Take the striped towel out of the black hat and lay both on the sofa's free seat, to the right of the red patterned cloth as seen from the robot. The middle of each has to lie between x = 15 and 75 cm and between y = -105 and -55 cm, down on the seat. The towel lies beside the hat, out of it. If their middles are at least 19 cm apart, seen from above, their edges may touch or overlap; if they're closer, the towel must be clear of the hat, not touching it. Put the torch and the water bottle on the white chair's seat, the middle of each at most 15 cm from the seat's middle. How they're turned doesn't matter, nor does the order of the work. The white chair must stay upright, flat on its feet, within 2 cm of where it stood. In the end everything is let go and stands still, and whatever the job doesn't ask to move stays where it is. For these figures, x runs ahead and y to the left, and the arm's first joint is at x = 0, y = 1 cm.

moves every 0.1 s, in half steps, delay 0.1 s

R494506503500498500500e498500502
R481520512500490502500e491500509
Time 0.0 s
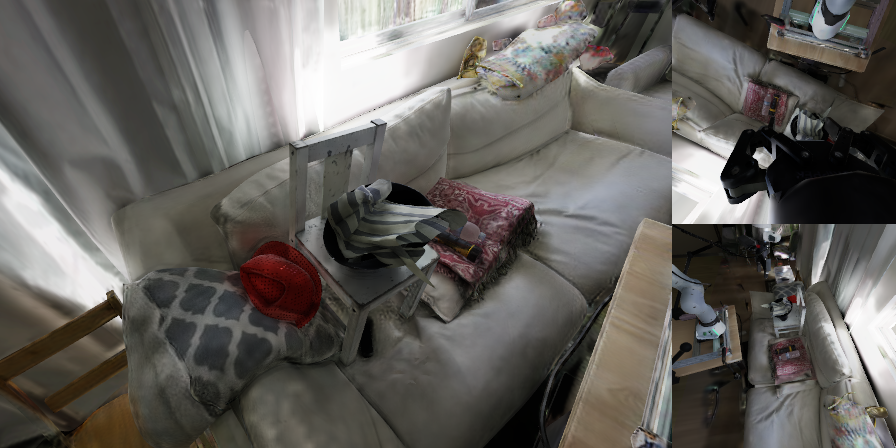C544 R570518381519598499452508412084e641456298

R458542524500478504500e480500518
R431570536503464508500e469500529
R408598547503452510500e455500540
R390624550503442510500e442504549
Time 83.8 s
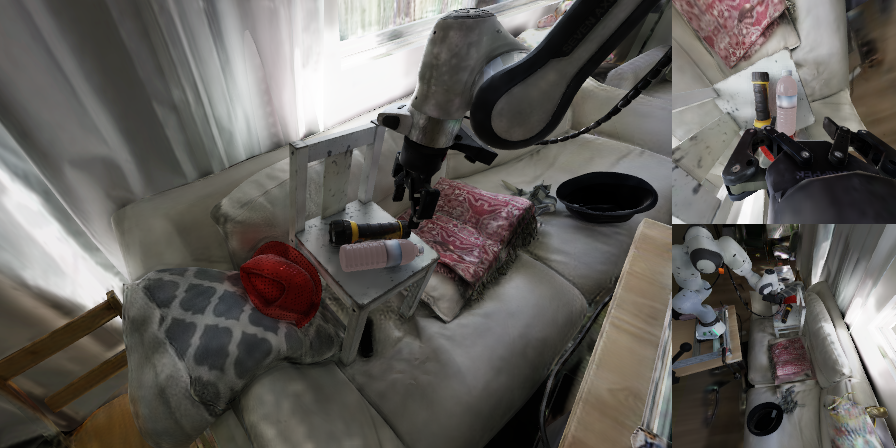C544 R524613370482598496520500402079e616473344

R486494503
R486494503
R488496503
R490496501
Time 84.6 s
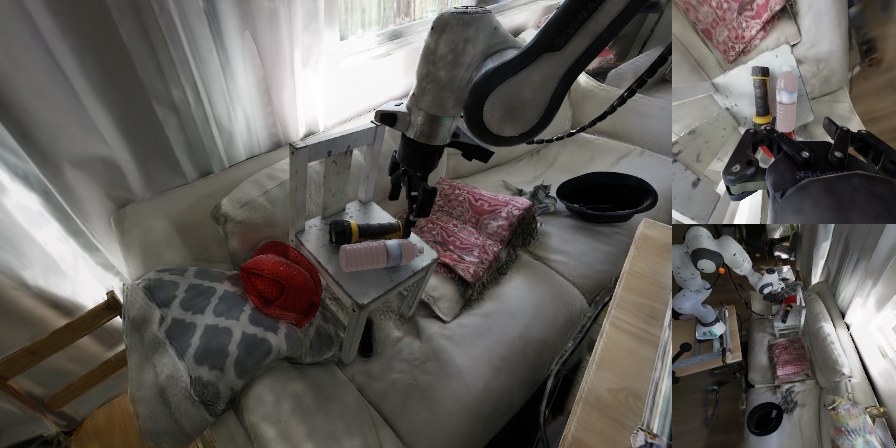C544 R522612370481598495522500402079e616473344

R502502504
hold
hold
hold
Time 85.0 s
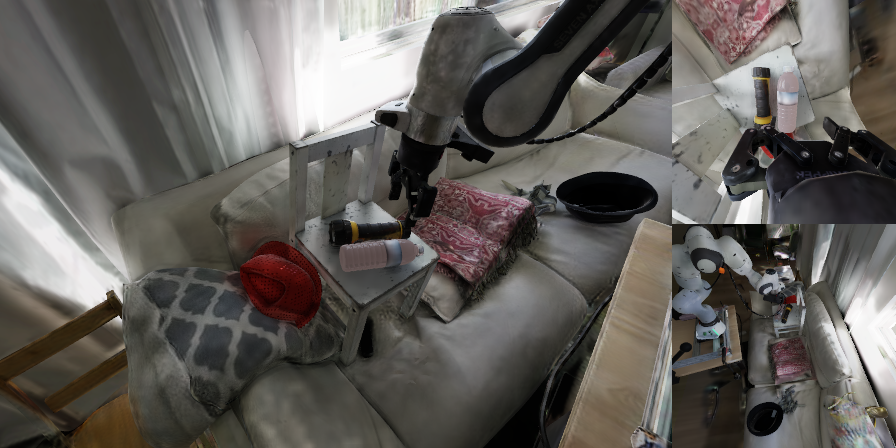C544 R522612371481598496522500402079e616473344

hold
hold
hold
hold
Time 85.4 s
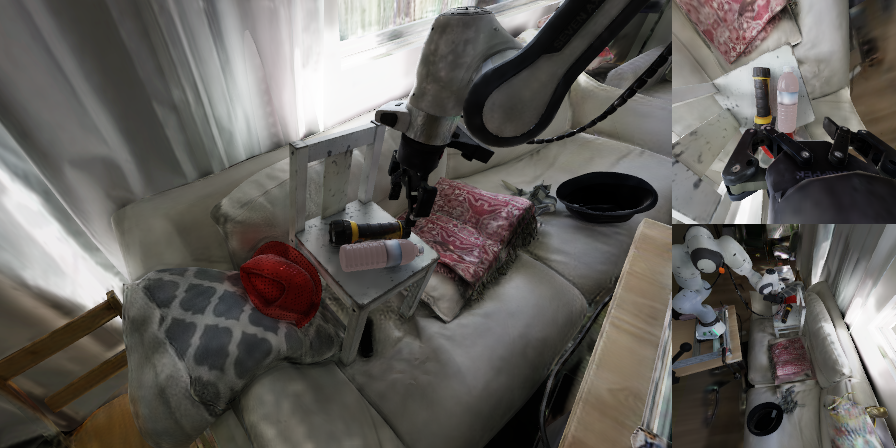C544 R522612371481598496522500402079e616473343

hold
hold
hold
hold
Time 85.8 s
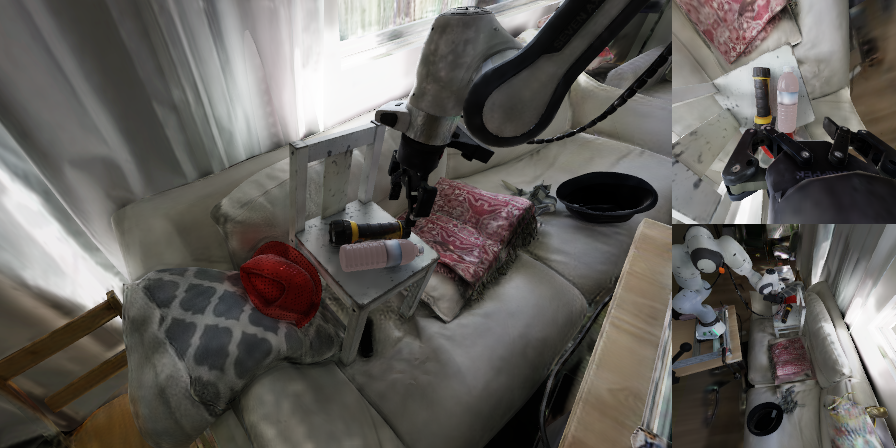C544 R522612371481598496522500402079e616473343

hold
hold
hold
hold
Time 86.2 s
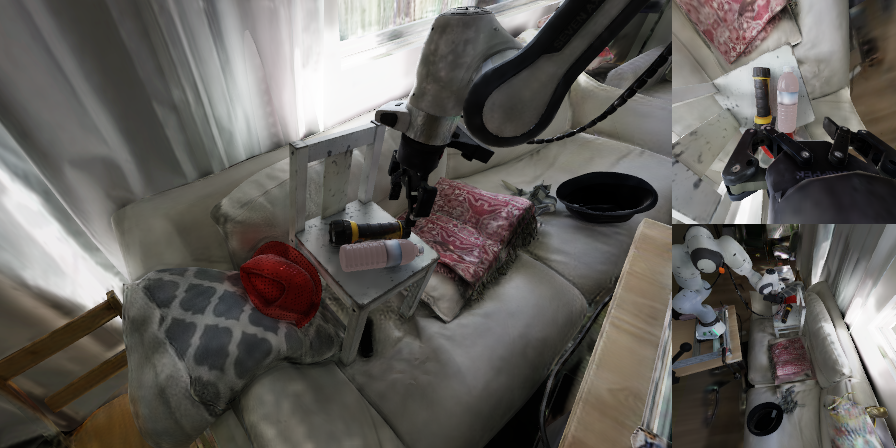C544 R522612371481598496522500402079e616473343

done
